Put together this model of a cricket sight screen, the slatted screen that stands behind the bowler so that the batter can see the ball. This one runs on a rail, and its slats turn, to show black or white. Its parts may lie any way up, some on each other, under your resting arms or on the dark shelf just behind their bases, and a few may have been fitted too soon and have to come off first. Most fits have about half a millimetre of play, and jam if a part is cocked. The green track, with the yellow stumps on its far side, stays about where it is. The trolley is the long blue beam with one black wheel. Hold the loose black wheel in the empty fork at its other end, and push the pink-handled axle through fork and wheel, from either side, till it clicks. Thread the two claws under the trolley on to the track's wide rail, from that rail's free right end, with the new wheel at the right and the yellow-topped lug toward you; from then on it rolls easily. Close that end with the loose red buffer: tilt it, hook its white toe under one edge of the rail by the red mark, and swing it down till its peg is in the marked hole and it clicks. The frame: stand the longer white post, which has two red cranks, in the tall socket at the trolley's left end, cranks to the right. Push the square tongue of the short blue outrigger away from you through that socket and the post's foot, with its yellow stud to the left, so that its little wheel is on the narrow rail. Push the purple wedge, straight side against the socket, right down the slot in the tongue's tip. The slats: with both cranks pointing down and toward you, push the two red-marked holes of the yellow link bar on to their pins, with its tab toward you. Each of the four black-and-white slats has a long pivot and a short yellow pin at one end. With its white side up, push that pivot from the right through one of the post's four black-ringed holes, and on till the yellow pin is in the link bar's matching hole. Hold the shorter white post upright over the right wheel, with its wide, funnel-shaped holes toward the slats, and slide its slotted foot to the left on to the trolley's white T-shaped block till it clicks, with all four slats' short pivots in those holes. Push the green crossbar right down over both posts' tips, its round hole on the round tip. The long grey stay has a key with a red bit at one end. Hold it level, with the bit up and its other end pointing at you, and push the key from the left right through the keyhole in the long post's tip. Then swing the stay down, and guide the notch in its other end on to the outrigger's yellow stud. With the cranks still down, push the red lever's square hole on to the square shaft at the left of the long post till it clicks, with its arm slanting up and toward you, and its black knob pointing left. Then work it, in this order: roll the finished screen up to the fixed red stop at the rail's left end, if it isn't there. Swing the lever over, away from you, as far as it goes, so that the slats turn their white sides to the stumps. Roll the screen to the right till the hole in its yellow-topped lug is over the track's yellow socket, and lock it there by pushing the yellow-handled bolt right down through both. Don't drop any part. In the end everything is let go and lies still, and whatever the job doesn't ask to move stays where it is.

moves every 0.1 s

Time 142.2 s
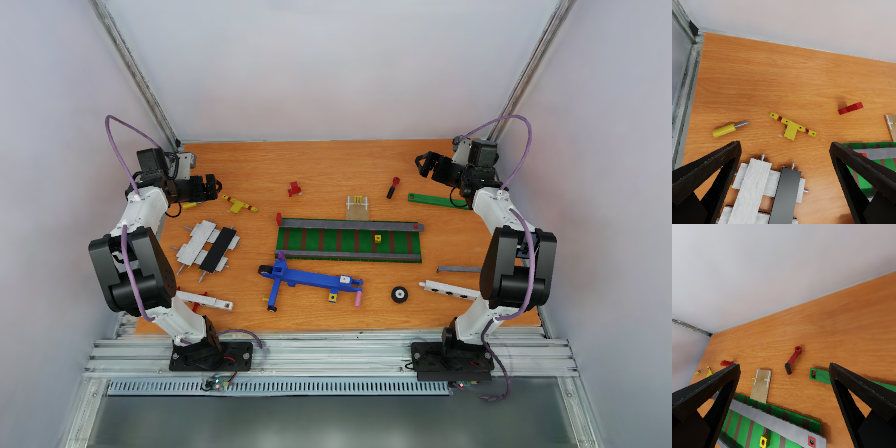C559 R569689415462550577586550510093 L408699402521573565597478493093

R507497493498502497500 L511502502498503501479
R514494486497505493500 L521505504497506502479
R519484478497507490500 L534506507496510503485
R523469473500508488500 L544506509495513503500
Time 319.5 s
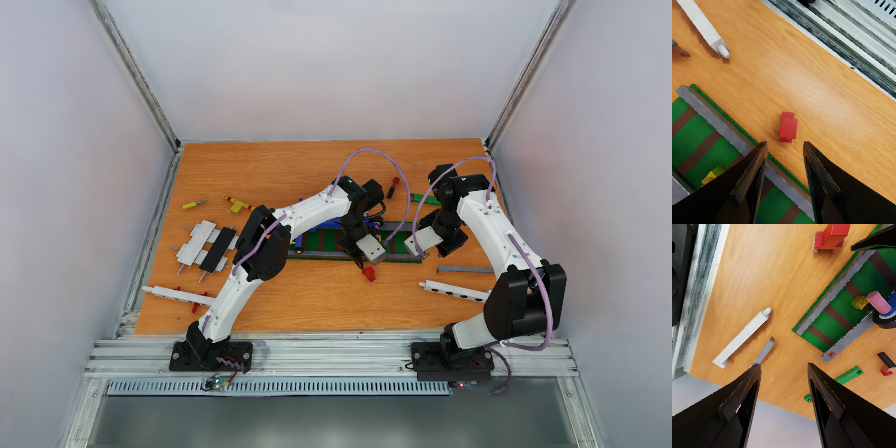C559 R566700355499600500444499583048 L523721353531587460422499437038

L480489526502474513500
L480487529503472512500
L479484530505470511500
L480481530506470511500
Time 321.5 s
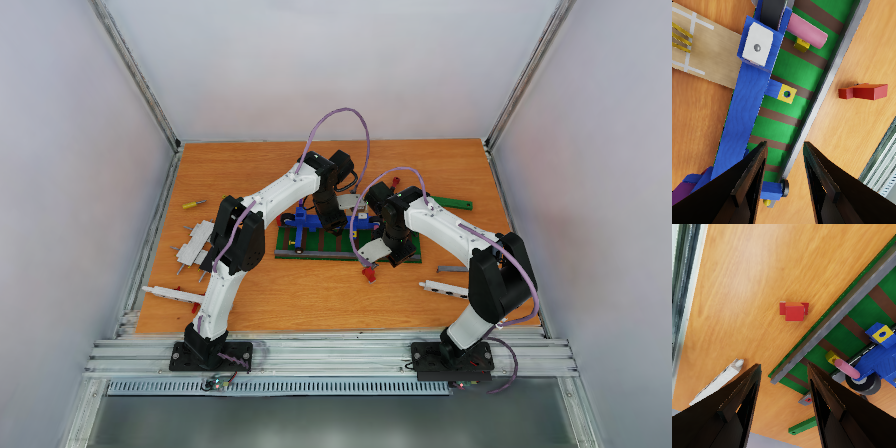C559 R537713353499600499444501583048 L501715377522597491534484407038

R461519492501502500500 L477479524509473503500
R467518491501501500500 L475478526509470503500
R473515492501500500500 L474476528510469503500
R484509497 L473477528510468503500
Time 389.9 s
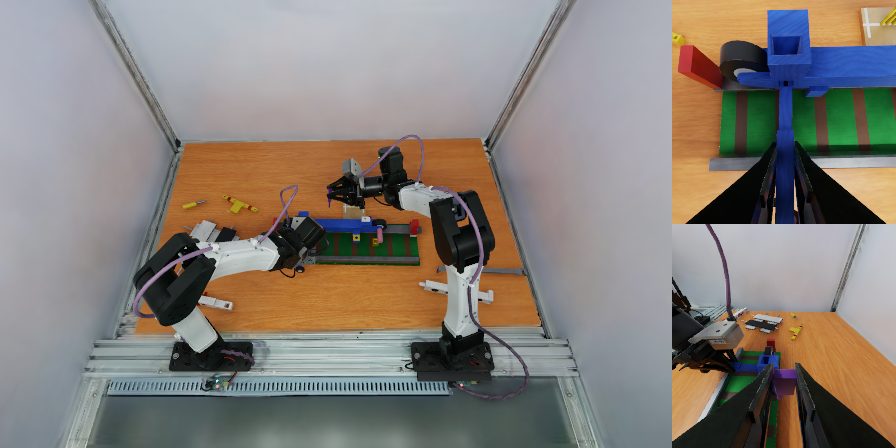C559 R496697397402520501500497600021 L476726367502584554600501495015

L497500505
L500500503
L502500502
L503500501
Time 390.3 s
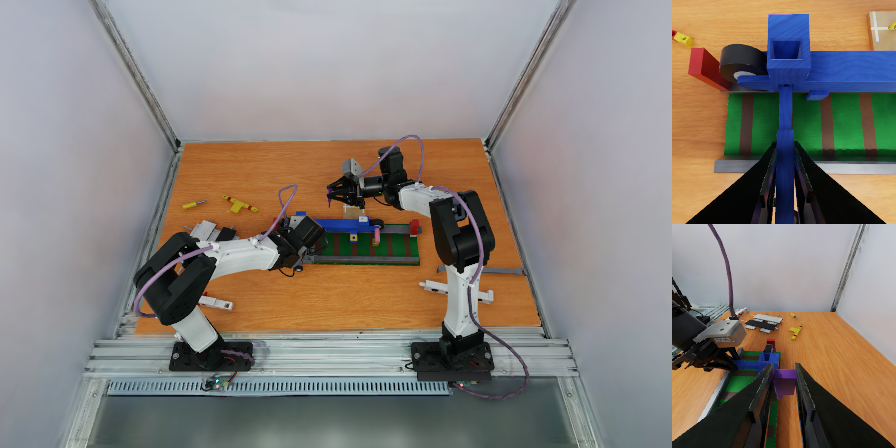C559 R496697397402520501500497600021 L475727367500584555600502498015

L503500501
L504500501
L504500500
L503499500
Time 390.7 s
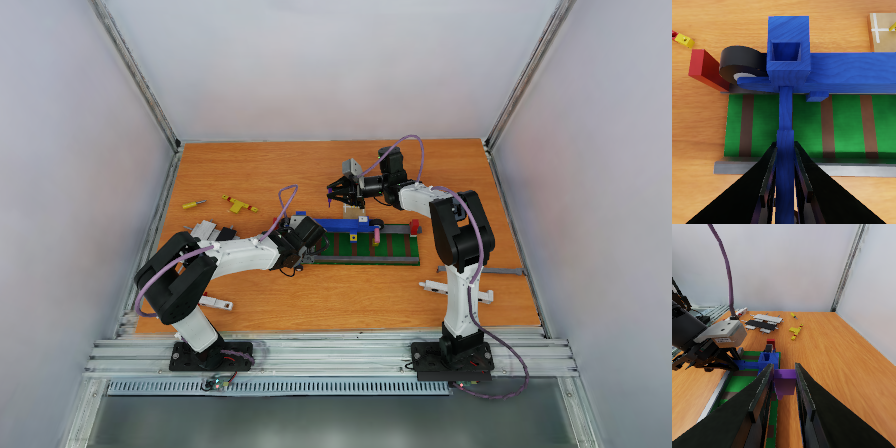C559 R496697397402520501500497600021 L475727368499583555600502498015

L503499499
L503499499
L503499499
L502499497
L502500495
L501500493
L500500492
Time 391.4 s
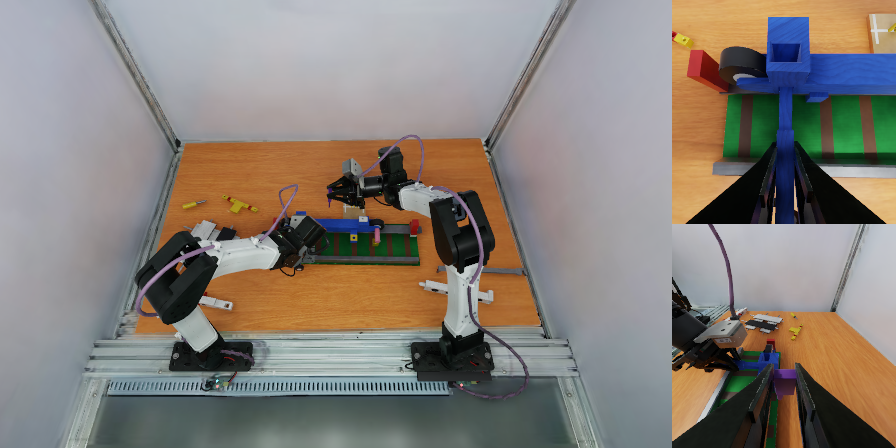C559 R496697397402520501500497600021 L475727368500583555600502498015

L499500490
L499500488
L499500489
L498500490
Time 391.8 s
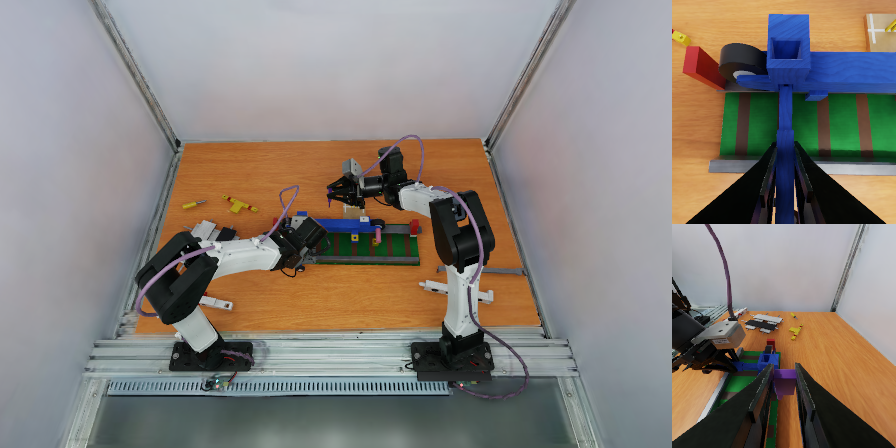C559 R496697397402520501500497600021 L476727367500584555600501498015

L496500491
L495500491
L495500491
L495500492
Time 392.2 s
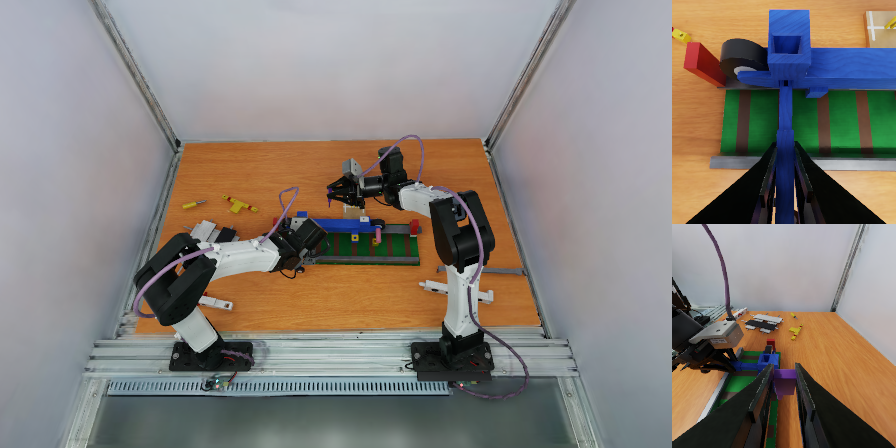C559 R496697397402520501500497600021 L475727366500584555600501498015

L497500495
L498500498
hold
L499500496
L498500493
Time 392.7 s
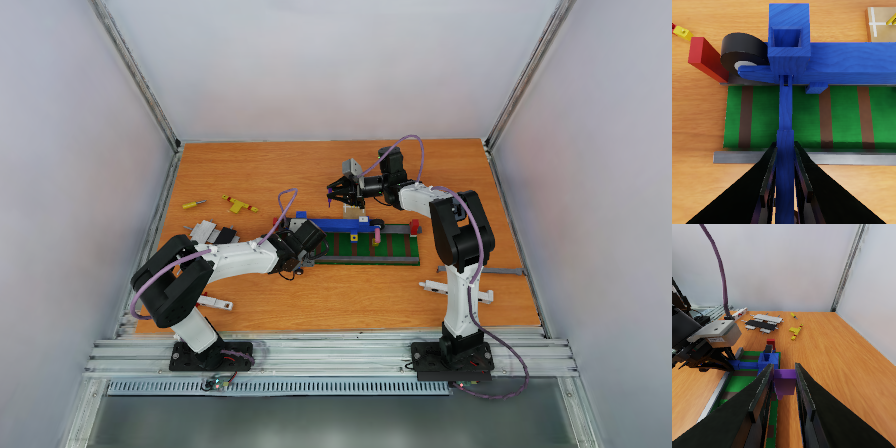C559 R496697397402520501500497600021 L475727365500584554600501498015

L498500493
L498500493
L499500493
L500500495
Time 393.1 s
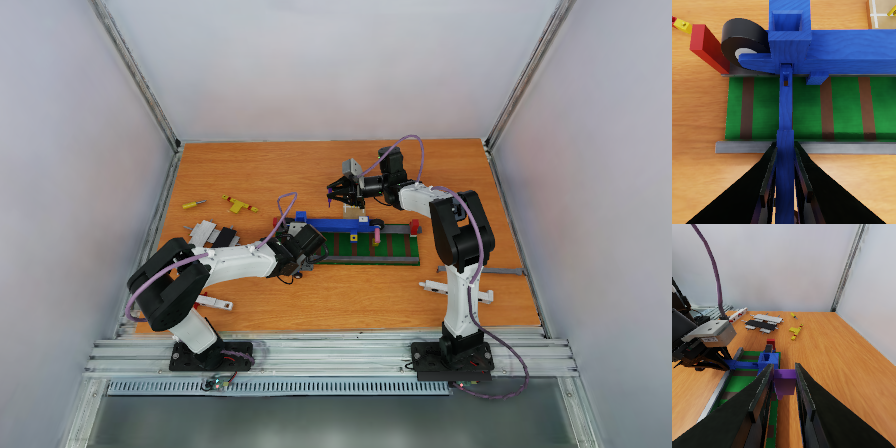C559 R496697397402520501500497600021 L474727362500584554600501497015

L500499494
L502497496
L503495498503499498490
L503494502504499498490
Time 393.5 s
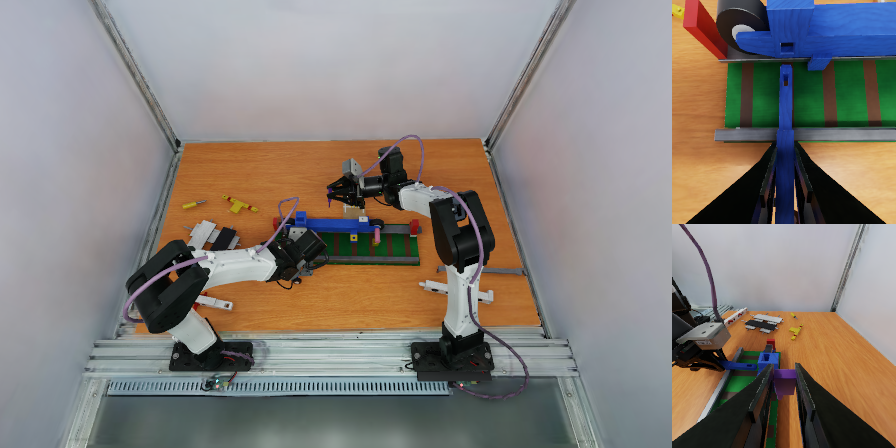C559 R496697397402520501500497600021 L474728358500585552600503496015

L502494505504499499490
L502494507504499499490
L503494507504499499490
L503494507504499499490
L503494507504499499490
L503494507503499499490
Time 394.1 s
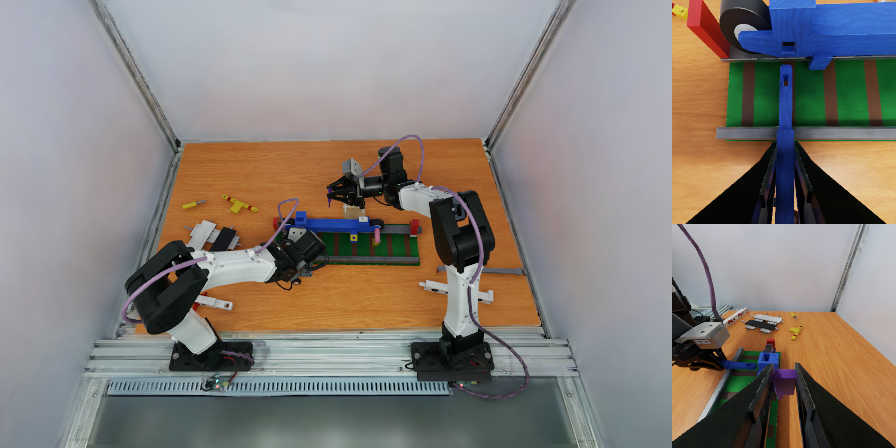C559 R496697397402520501500497600021 L474728358499585553600503497015

L503494506503499498490
L504495506502499498490
L504495505
L503496504
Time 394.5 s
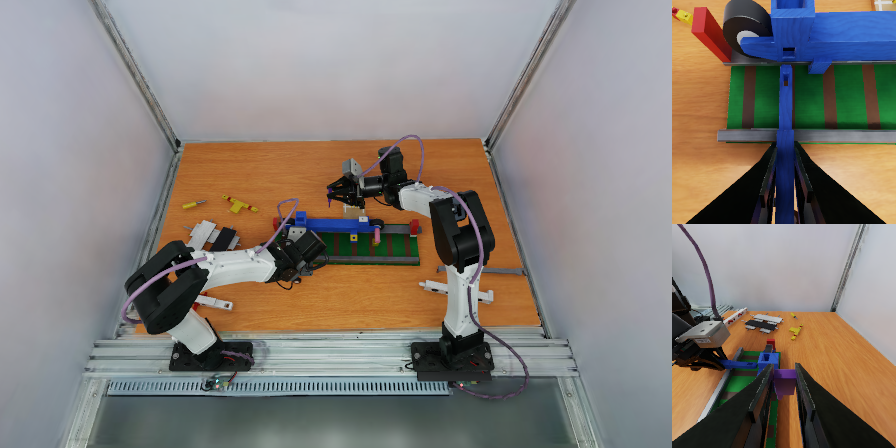C559 R496697397402520501500497600021 L474728359499584554600503497015

L503497503
L503497503
L502497503
L501498502
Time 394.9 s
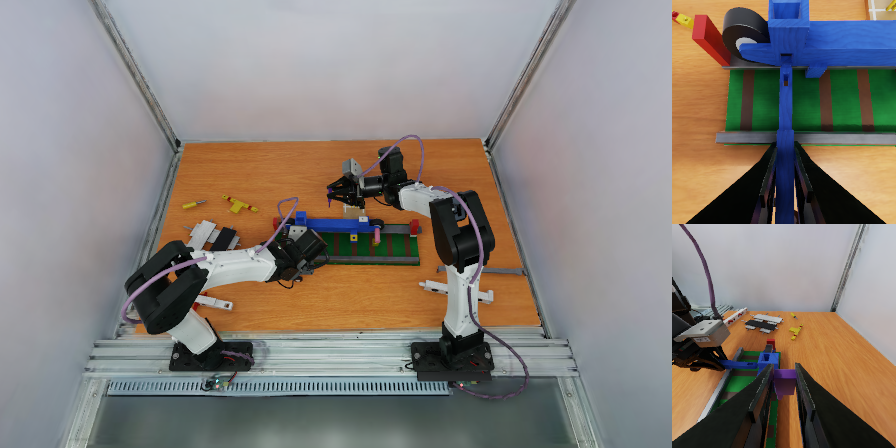C559 R496697397402520501500497600021 L475727360500584555600502498015

hold
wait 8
L500496489498503499490
L500491479495505498490
L493488466494508494490
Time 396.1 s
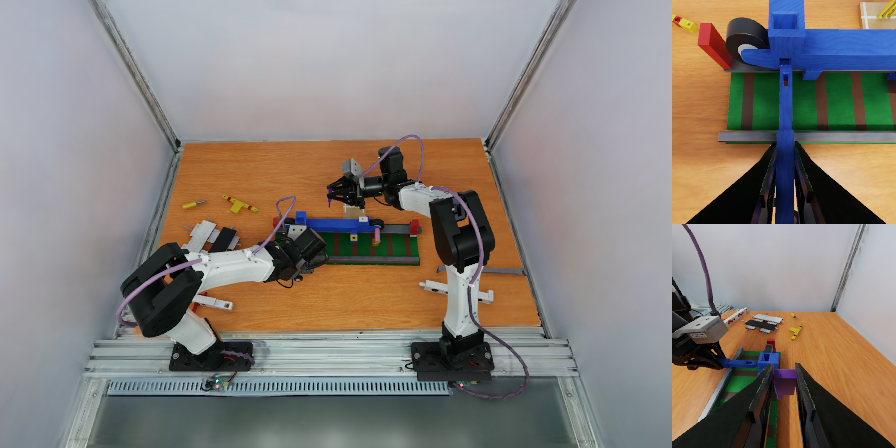C559 R496697397402520501500497600021 L475725359501584555600500497015

L486489456492510491490
L481498455491510492490
L478509451491512492490
L479517450491514491490
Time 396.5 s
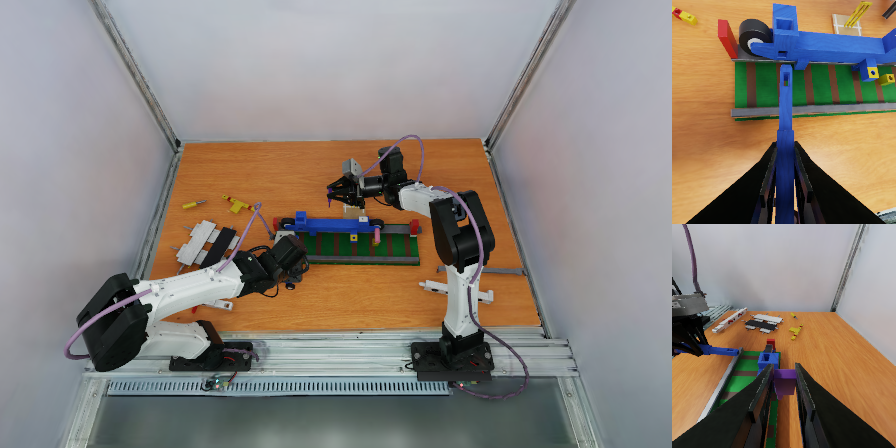C559 R496697397402520501500497600021 L471717348518583553598485489015

L480521454492513493490
L484525460494513493490
L489528467495511494490
L490531473495510496490
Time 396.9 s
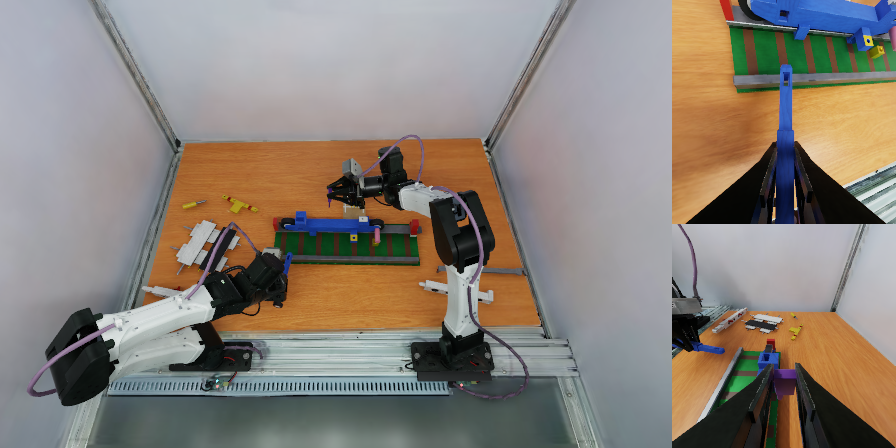C559 R496697397402520501500497600021 L466721337530582549595476481015

L494531480496508498490
L500525488497506498490
L501522493498504499490
L500522494498504500490
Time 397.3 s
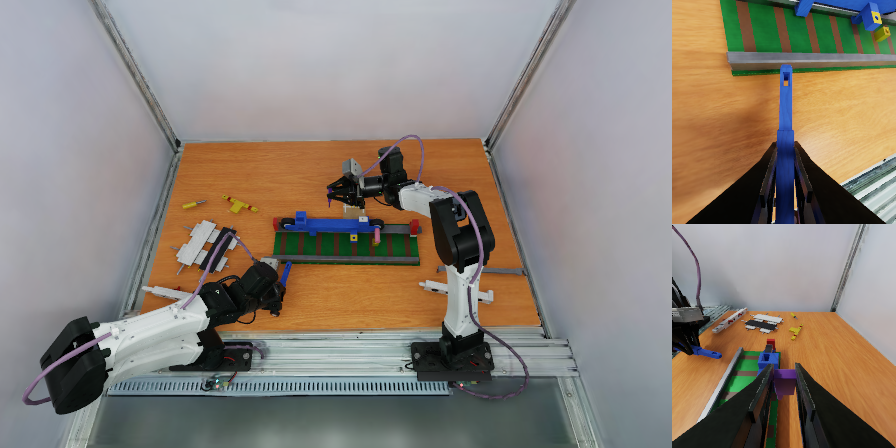C559 R496697397402520501500497600021 L465726334535581547594473478015

L500521495498503501490
L499521495497503501490
L498518495497503501490
L498517495498503501490
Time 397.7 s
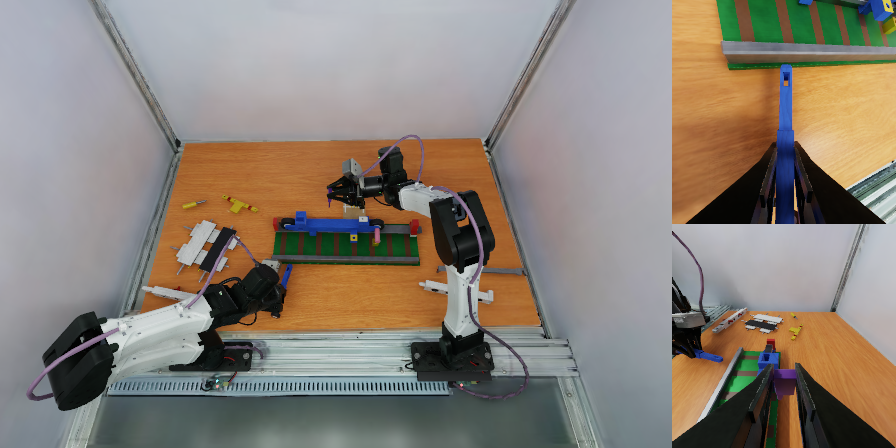C559 R496697397402520501500497600021 L465729334534582546594473477015

L498516495498503501490
L497518494497502502490
L497518494497502502490
L496518493497502502490
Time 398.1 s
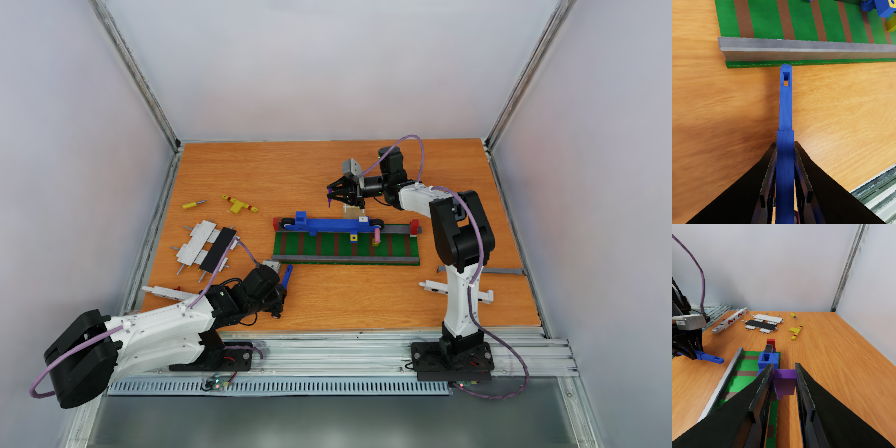C559 R496697397402520501500497600021 L465730334535582546594473477015

L496515493497502502490
L497512494498502501490
L497511494498502501490
L497511494498502501490
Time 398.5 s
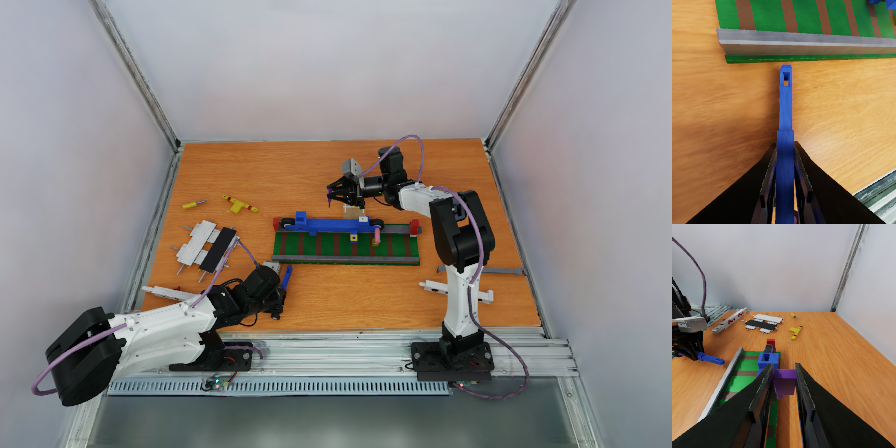C559 R496697397402520501500497600021 L464732334534582545594474477015

L497512494498502501490
L497510494498502501490
L500506497
hold
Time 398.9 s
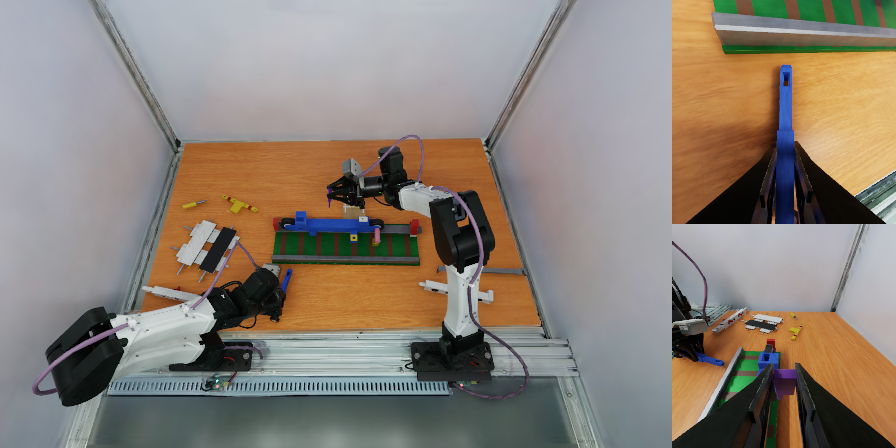C559 R496697397402520501500497600021 L464734333534583544594474476015

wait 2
L498501499
L498501499
L497501500
L497502499
L497502499
L497502499
L497502499
L497502499499500502514
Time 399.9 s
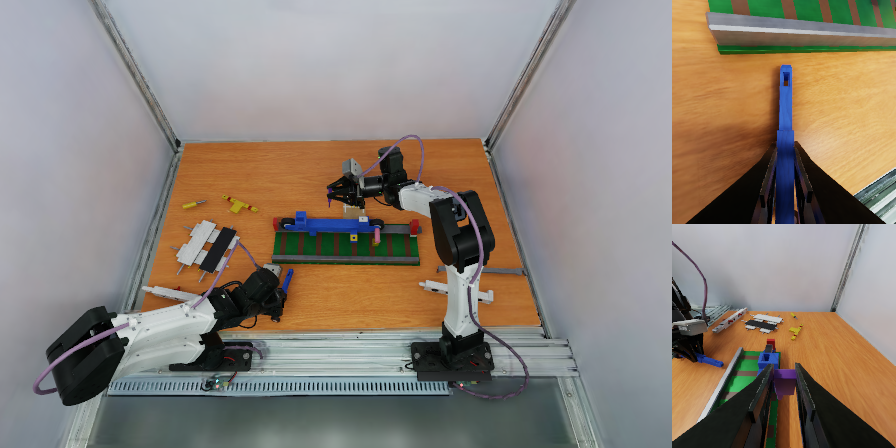C559 R496697397402520501500497600021 L464734333535583544593473476015

L497502499499500502509
L497502499499500502508
L498501499
L498501499
L498501499
hold
L498501499
hold
L493498494498499503500
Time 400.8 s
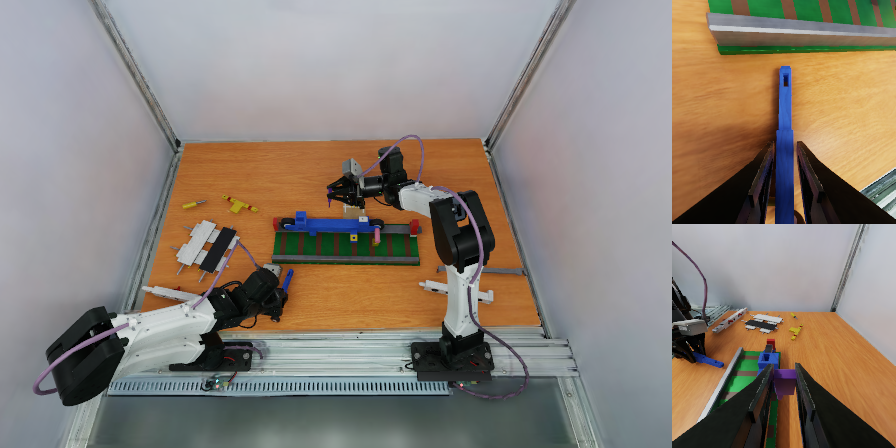C559 R496697397402520501500497600021 L464734333535583544593473475024

L489495489497499504500
L487489486497499504500
L487485485497500503500
L493479488
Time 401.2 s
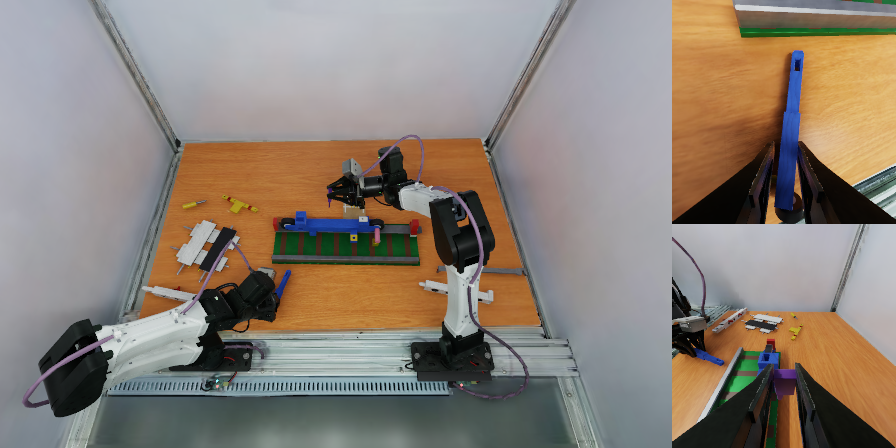C559 R496697397402520501500497600021 L458733329529586541595479477024

L499473492
L498468503499495497500
L494467511497490498500
L486470519495484500500
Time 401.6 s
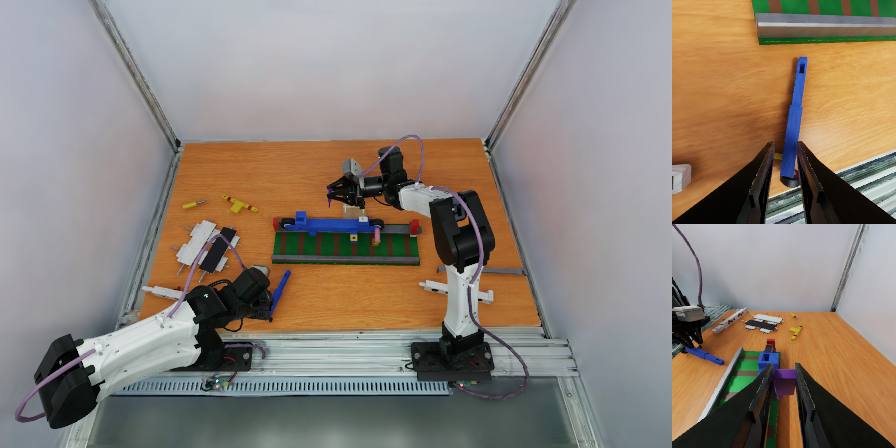C559 R496697397402520501500497600021 L455726329525588540597481483024

L481474522493480500500
L478481519490479500500
L477484517489480500500
L478484516490480498500
